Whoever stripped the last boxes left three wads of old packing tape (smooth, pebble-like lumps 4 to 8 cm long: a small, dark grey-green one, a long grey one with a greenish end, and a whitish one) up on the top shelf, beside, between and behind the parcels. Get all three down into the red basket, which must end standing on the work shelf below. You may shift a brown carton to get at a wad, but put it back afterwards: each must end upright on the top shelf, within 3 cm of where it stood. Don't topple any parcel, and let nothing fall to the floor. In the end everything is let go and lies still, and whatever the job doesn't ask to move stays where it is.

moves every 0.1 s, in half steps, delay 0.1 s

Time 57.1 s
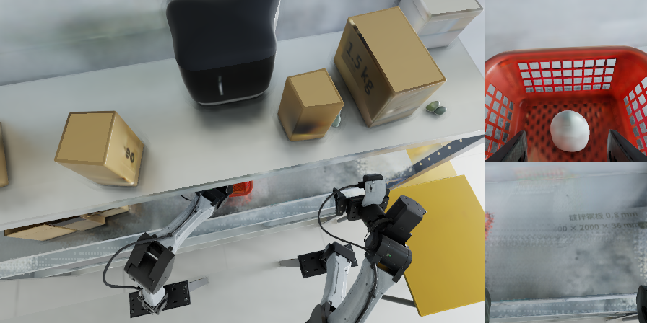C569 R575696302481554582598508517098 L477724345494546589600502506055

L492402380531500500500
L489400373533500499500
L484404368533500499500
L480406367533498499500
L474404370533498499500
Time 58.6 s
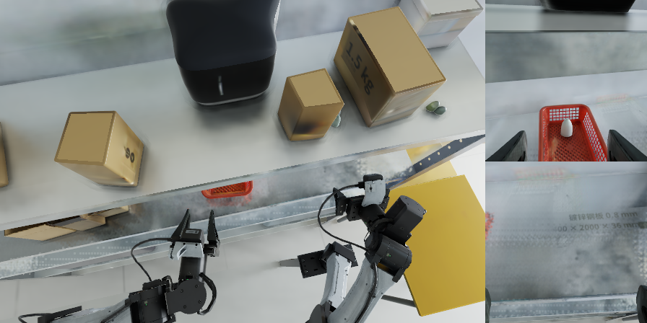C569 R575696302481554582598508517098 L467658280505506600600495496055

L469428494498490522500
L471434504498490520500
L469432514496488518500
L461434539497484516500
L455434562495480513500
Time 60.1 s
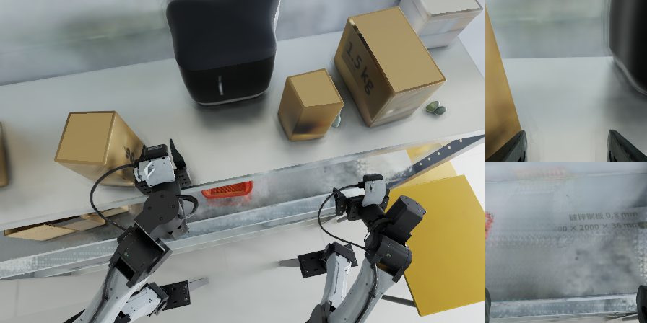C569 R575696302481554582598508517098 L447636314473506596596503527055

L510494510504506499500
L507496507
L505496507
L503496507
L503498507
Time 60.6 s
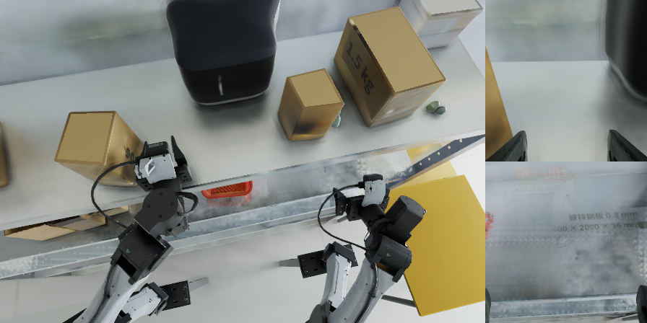C569 R575696302481554582598508517098 L448636315475505597597502525055

L503500505
L504502503
L502504502
hold
hold
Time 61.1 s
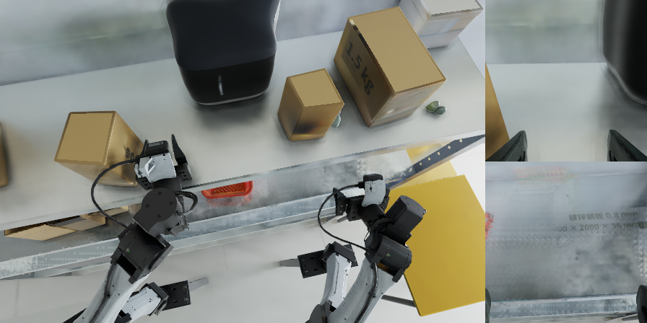C569 R575696302481554582598508517098 L449636315476504597597502524055

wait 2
L492500498500494500500
L484500499500490500500
L474500497500486500500
L464500495502480500500
L457500491502478500500
L453498488502476498500
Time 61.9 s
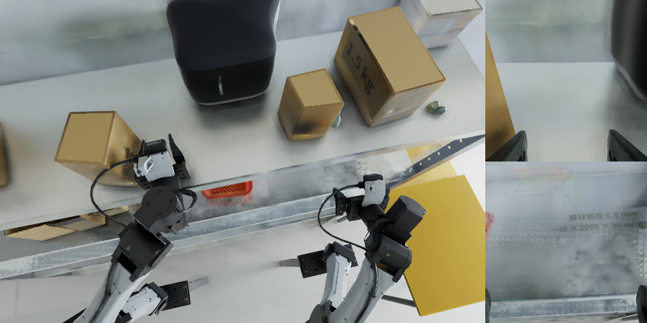C569 R575696302481554582598508517098 L446637316470504595595503530055

L450494484502476498500
L447490481504474499500
L445490479505474497500
L440492475504472499500
L430490471502470498500
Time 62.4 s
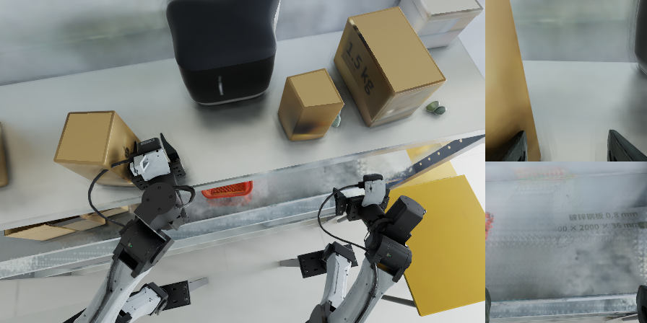C569 R575696302481554582598508517098 L441637316461504592592503539055

L425490466504468499500
L426486462504468499500
L426486460504468499500
L433484460504472499500
L439486461504474499500
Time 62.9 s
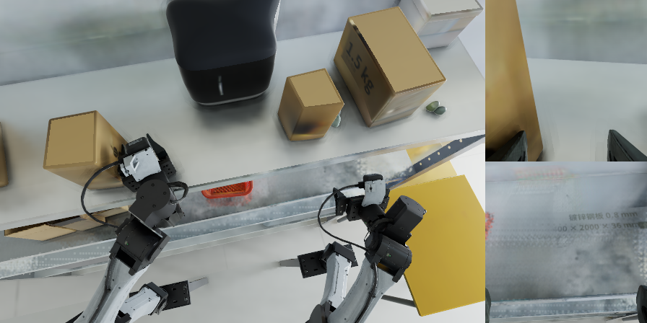C569 R575696302481554582598508517098 L433638314451503587587504549055

L450486463504478499500
L460486467504482499500
L465486470504486499500
L467486471502486498500
L469486471502486498500
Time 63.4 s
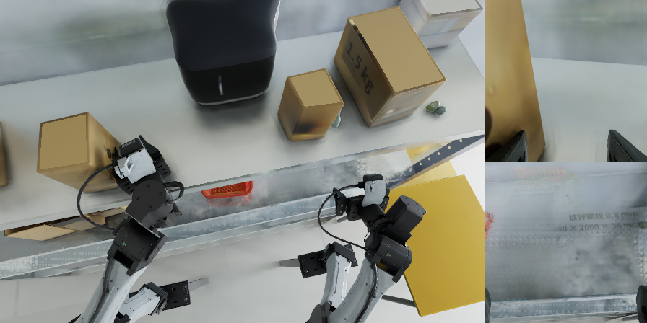C569 R575696302481554582598508517098 L430638313448503585585504552055

L469486471502488498500
L471486474502488498500
L476486479503492496500
L488490487502496498500
L498496498
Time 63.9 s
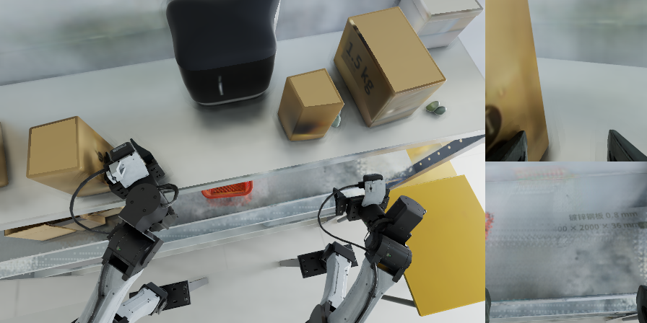C569 R575696302481554582598508517098 L426636309442502582582503558055

L505500503
L507502506
L507502506
L507500506
L507500506
L505500503
L505500505
L505500503
L505502505
L512500500500506498500
L517498497498508498500
L528496485496516497500
L538494475495524497500
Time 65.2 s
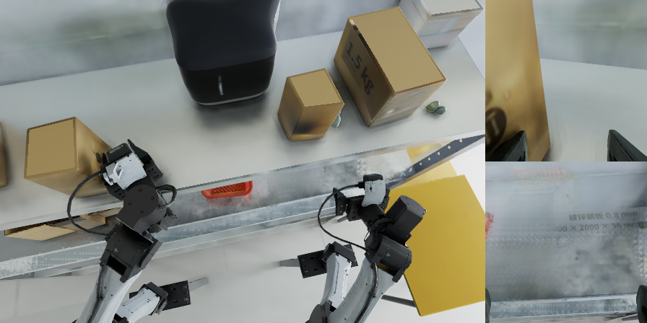C569 R575696302481554582598508517098 L426635308443502582582502557055

L546496463492534498500
L548498455490540498500
L545500448490542498500
L544502446490544500500
L541508447489544502500
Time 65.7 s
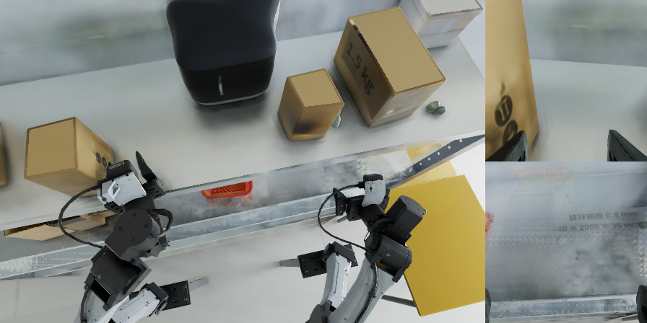C569 R575696302481554582598508517098 L433632299463505593593500537055

L541510451489544504500
L539510451489544504500
L537508450489546504500
L534510454489544504500
L531510457491542504500
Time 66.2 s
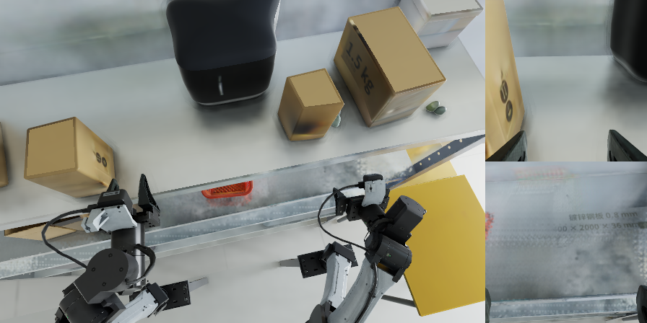C569 R575696302481554582598508517098 L437630289488507599599499512055

L529514467491534506500
L530516475491528506500
L527516487493520507500
L522514494493514505500
L518516502494508507500
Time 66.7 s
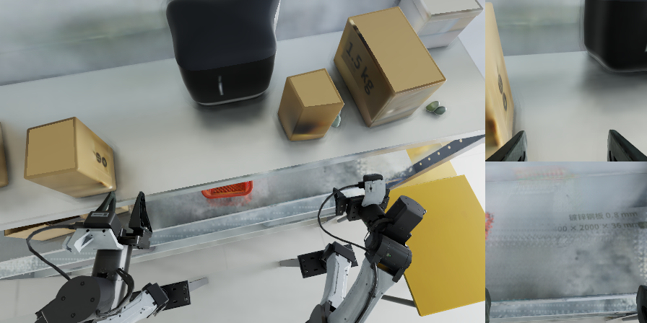C569 R575696302481554582598508517098 L438629283502508600600498498055

L518514504495506505500
L518514504495506505500
L518514504495506505500
L515512505495504505500
L511510504497504504500
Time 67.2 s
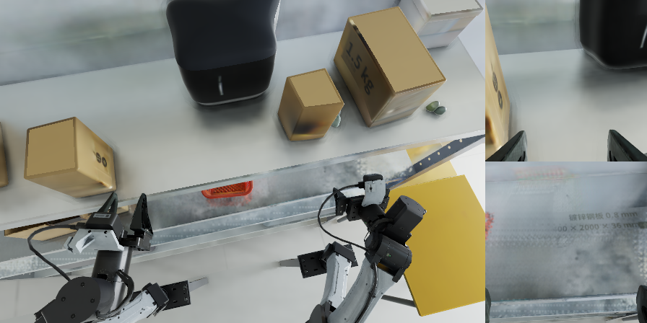C569 R575696302481554582598508517098 L439630283504509600600500496055

L507506504
hold
hold
hold
hold
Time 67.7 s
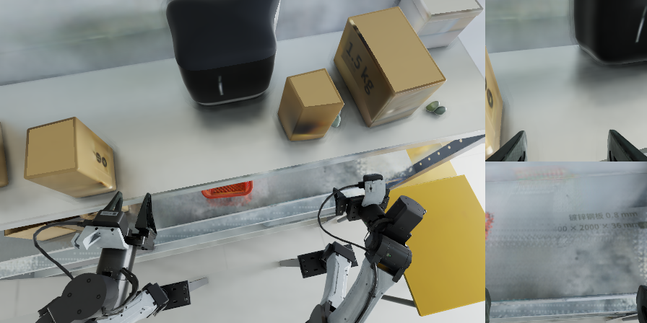C569 R575696302481554582598508517098 L441631283505510599600501495055

hold
hold
hold
hold
R504494499502500500464
R509488498504502499464
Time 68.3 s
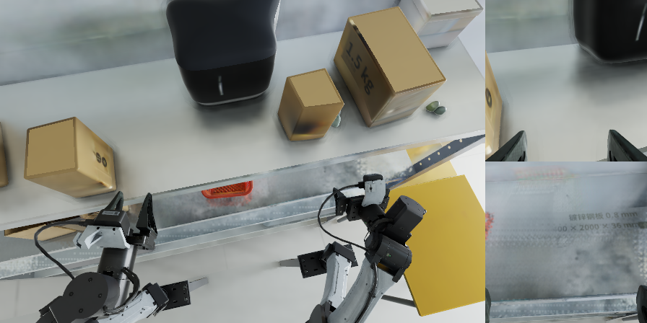C569 R575696302481554582598508517081 L441631283505511599600501494055

R517474495508504500481
R520460492513502499500
R534430495520502500500
R539410498524500501500
R546386503528498502500
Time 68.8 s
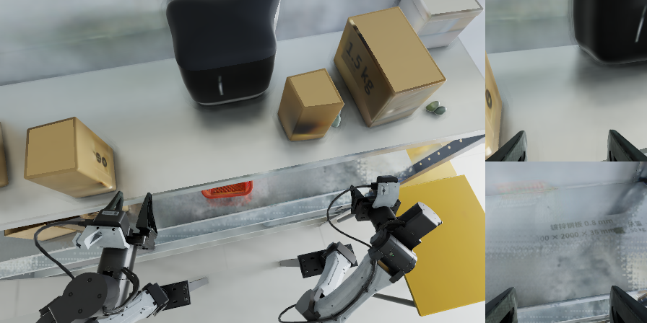C569 R585687301493547588600505505063 L441631284505510599600501494055

R547372508530494502500
R549366508532492504500
R549366510531492506500
R549370512531492510500
R550372516528494512500
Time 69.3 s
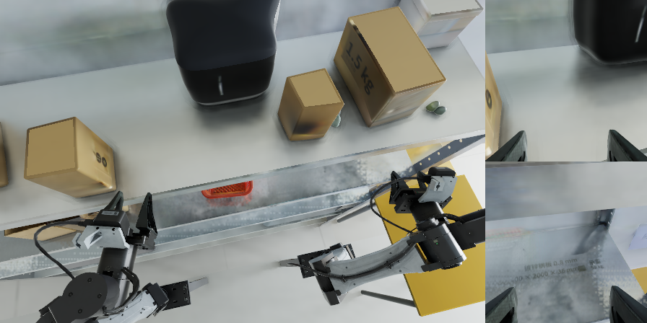C569 R602660303498531595600502501063 L441631284505510599600501494055

R546388526522494513500
R546402536517494516500
R542430556509496516500
R536444573506496511500
R529468579502500509500
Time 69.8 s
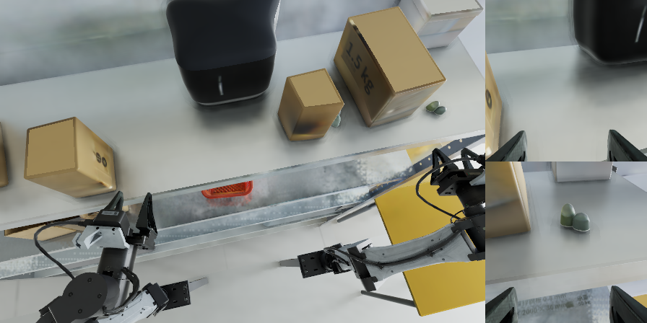C569 R613641312493521598600505506063 L441631284505510599600501494055

R531482578499506504500
R528494563498508502500
R524498550498510498500
R523498529498510498500
R515498515500508498500
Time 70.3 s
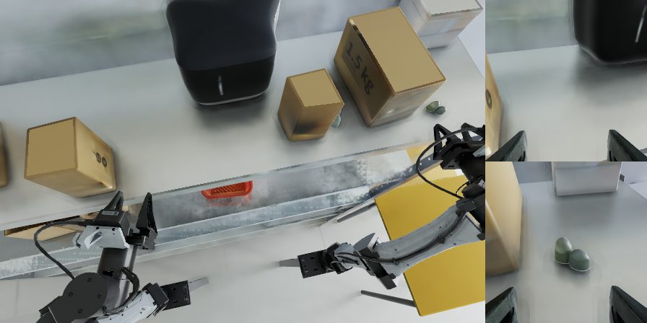C569 R615640324492522597600506507063 L441631284505510599600501494055

R515500507
R511502506
R507502506
R505504505
R503502505
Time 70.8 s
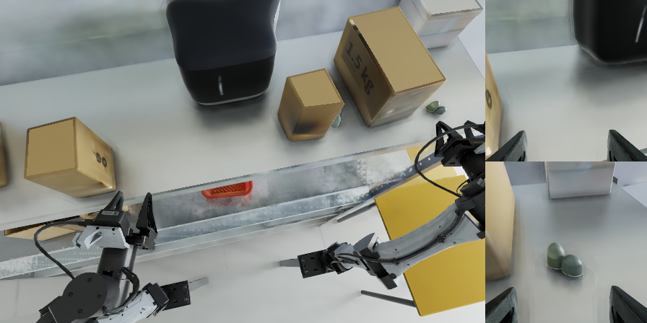C569 R616640324495521598600506504063 L441631284505510599600501494055

R502502502
hold
hold
R499502506
R498504510496502499500
R496506518496504499500
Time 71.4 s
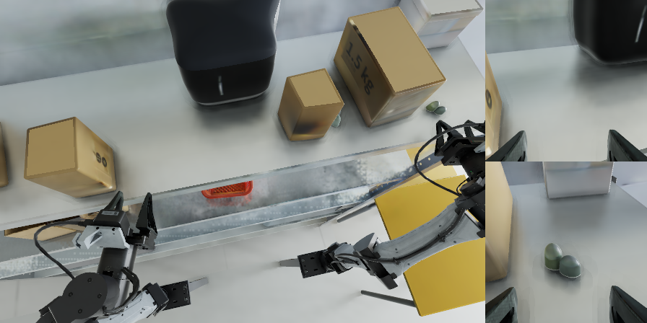C569 R616640326495522597600506504062 L441631284505510599600501494055

R498504522494506499500
R503506527496506499500
R506506530496508499500
R509508535498506500500
R513510537498506500500
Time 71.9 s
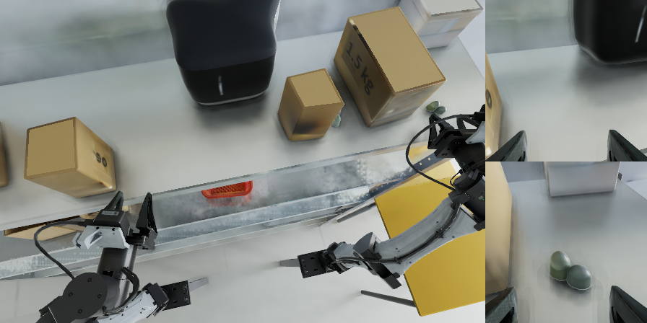C569 R614641331496524597600505503062 L441631284505510599600501494055

R514512540
R516512542
R514510540
R512508539
R512508533
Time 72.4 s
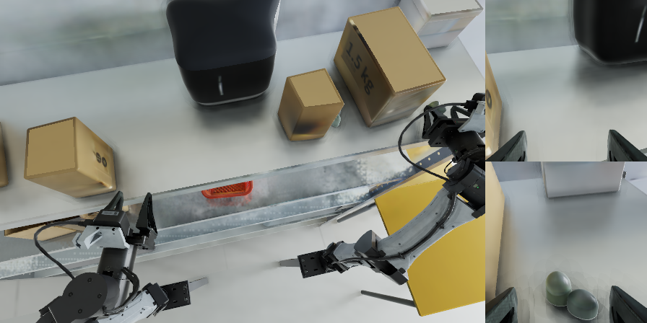C569 R615643338497526597600506502062 L441631284505510599600501494055

R512506529
R512504519
R510500512
R507500506
R505500503
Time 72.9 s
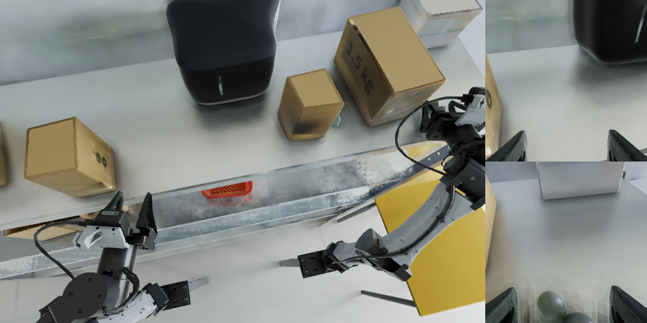C569 R616644342498526597600506501062 L441631284505510599600501494055

R505500503
R504500503
R504500503
R504500503
hold
hold
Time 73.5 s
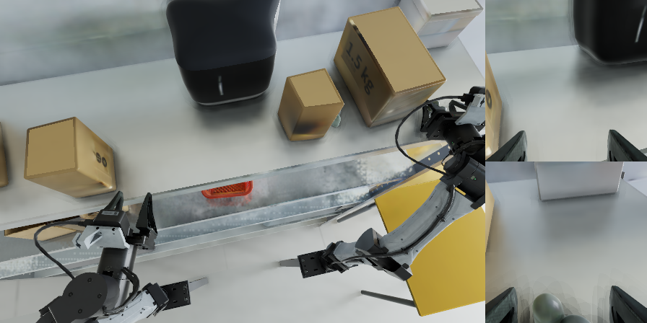C569 R616645342498526597600506500062 L441631284505510599600501494055

hold
R498496498
R498496498
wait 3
R498498498500500500460
R498498498500500500460
R498498498500500500460
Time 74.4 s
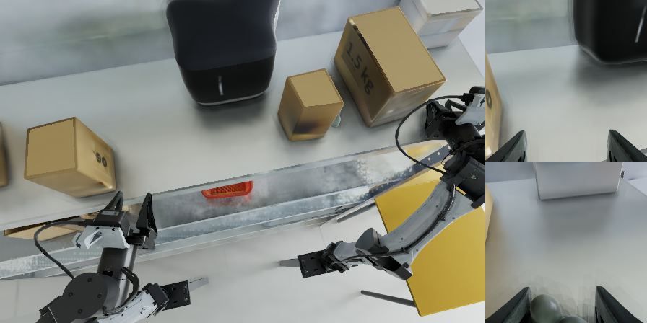C569 R616645342498526597600506500035 L441631284505510599600501494055

R498498500500500500465
R498498500500500500465
R500500500500500500465
hold
hold
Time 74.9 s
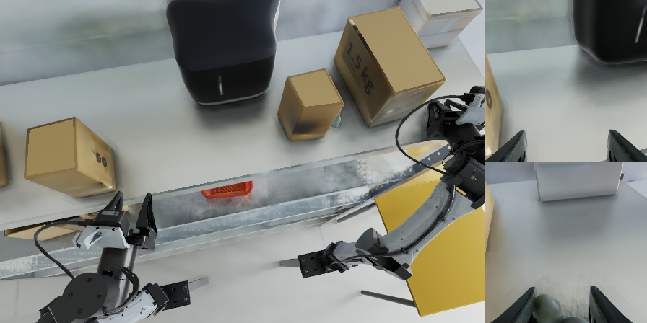C569 R616644342498525597600505500035 L441631284505510599600501494055

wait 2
R502492492502500500490
R505484485504500501490
R505468464508498500490
R505458448510496502490
R497460426512494502490
R483464413512492502490
R467482401509490504490
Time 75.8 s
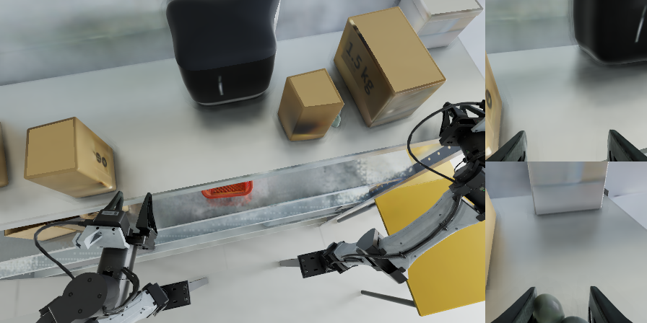C569 R620636332501518598600504498035 L441631284505510599600501494055

R452492396509488504490
R434516396509486504490
R424534401509484504490
R415560417508482502490
R411572435510482500490
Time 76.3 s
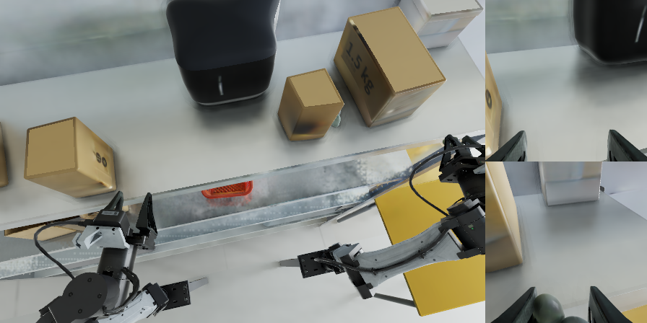C569 R611639311501512599600506498035 L441631284505510599600501494055

R405592456508480500490
R406598470507480497490
R403604486506480493490
R403610496504480491490
R404608509502482492490
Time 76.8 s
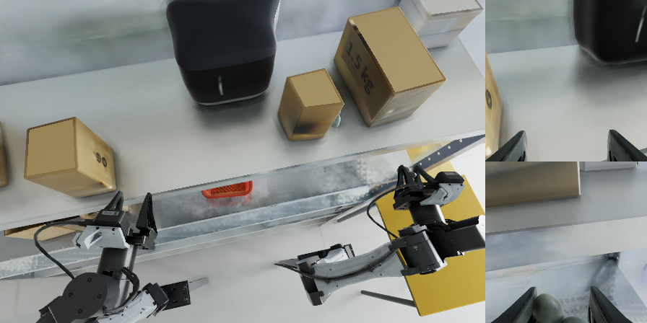C569 R591662304491510599599507508035 L441631284505510599600501494055

R417598516500486492490
R439580518497492493490
R459568520497500495490
R473556521498508498490
R478554520498510500490
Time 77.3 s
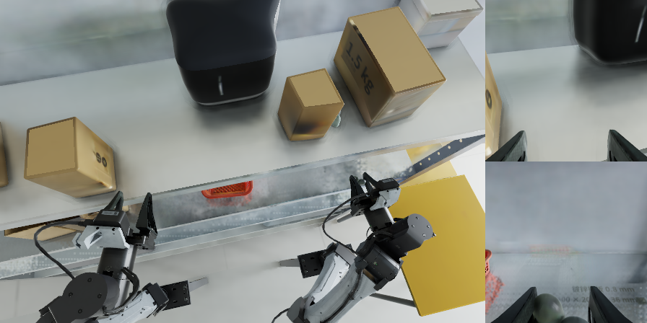C569 R571681306473513595596504527035 L441631284505510599600501494055

R484548519498514500490
R487544522498516500490
R485542523498516500490
R485540523498516500490
R482538527498518500490
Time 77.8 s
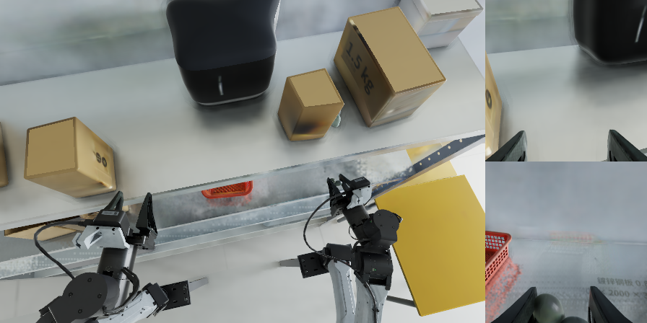C569 R560691308466518592594505534035 L441631284505510599600501494055

R476536530498520500490
R460538535496518499490
R451540541494520499490
R430546551490524498490
R409546555488526498490
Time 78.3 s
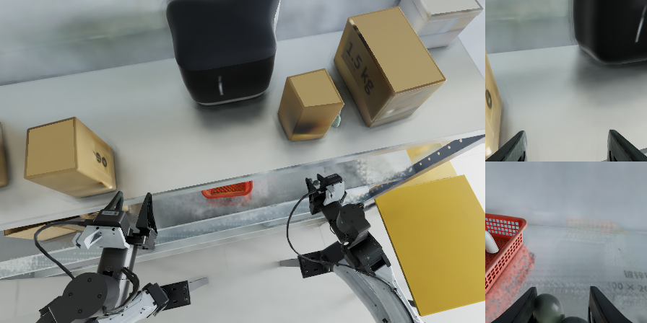C569 R544701312463527589593505537035 L441631284505510599600501494055

R394542558488528500490
R390532559489530502490
R386510560494530507490
R380500559498528512490
R376504558496526511490
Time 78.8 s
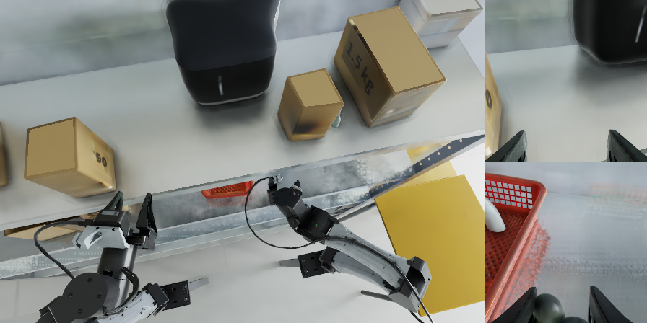C569 R516716322474545586596500529035 L441631284505510599600501494055

R374516558492524511490
R378532557488524508490
R387544552485522503490
R406556548484520499490
R421564545484518497490
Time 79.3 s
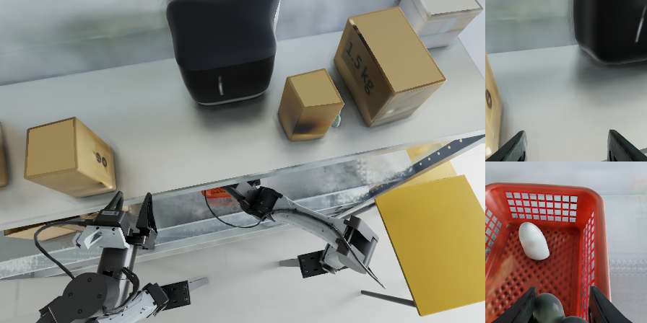C569 R487723334481552583598506519035 L441631284505510599600501494055

R449570541485516495490
R464572537485514495490
R485568534485512495490
R493562533485508495490
R508550530487506495490
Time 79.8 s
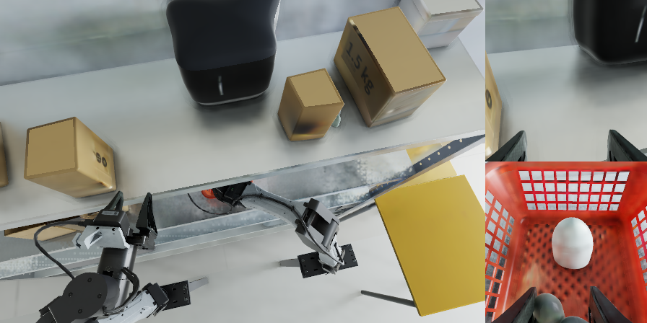C569 R477736341487559580599506512035 L441631284505510599600501494055

R511542527491506496490
R511528515493504496490
R507518507495502497490
R507510506
R509508506
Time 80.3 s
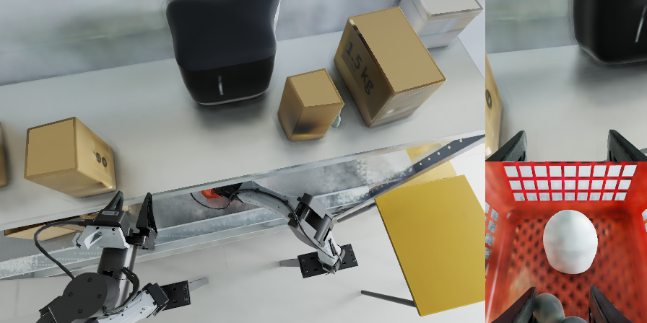C569 R477740343488562578599506511035 L441631284505510599600501494055

R509510506
R509508506
R509508506
R507508504
R506506501
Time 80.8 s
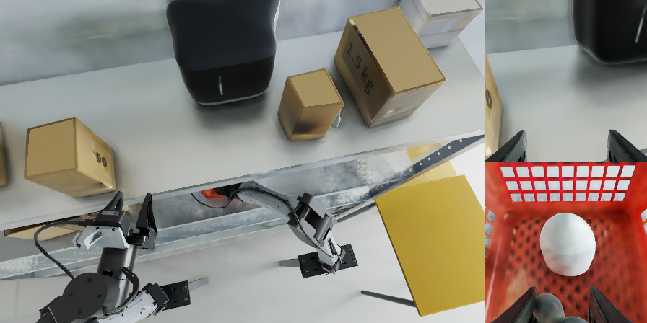C569 R478741344489563577599505510035 L441631284505510599600501494055

R502504500
hold
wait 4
R500498500502500500520
R500498500502500500520
R500498500502500500519
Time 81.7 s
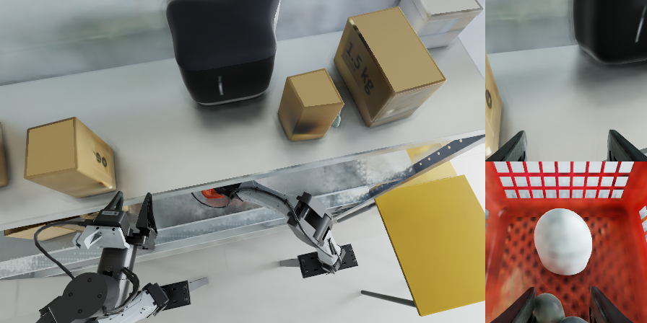C569 R478741344490563577599504510053 L441631284505510599600501494055

hold
hold
hold
hold
hold
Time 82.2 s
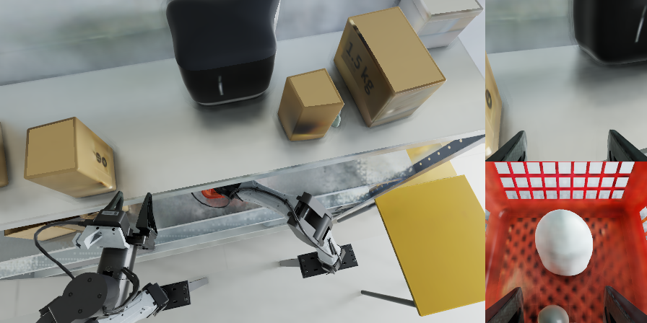C569 R478741344489563577599505510054 L441631284505510599600501494055

hold
hold
R502502498
hold
hold
